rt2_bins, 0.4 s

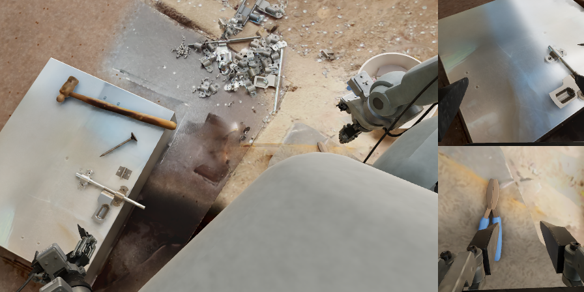R 134 -506 104, 5 0 -100, -21 -98 -1, 43. L 412 203 231, 80 -12 -59, -14 -99 1, 101. Camera 88 17 1200, 23 -22 -95, -68 -73 0

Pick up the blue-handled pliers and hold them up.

0 131 151 114 128 133 116 144 128 128 128 128 128 128 0
